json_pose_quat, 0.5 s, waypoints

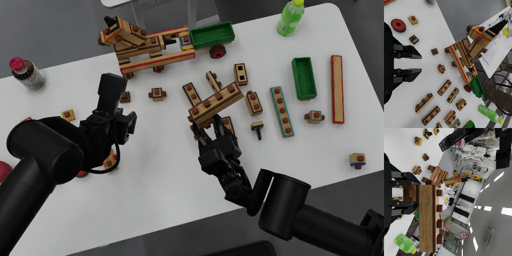R 489 -49 209, 97 14 -19, 20 -91 36, 31. L 550 139 189, 49 -26 -83, -51 -86 -3, 24. Camera 239 46 1045, 27 -7 -96, -25 -97 0
{"right": {"position": [0.489, -0.049, 0.209], "rotation": [0.074, 0.747, 0.196, 0.630], "gripper": 0.031}, "left": {"position": [0.550, 0.139, 0.189], "rotation": [0.064, 0.922, -0.258, 0.282], "gripper": 0.024}}

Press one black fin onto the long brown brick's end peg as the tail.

{"right": {"position": [0.502, -0.018, 0.207], "rotation": [-0.185, 0.803, 0.228, 0.519], "gripper": 0.000}, "left": {"position": [0.579, 0.211, 0.117], "rotation": [-0.009, 0.963, 0.025, 0.266]}}
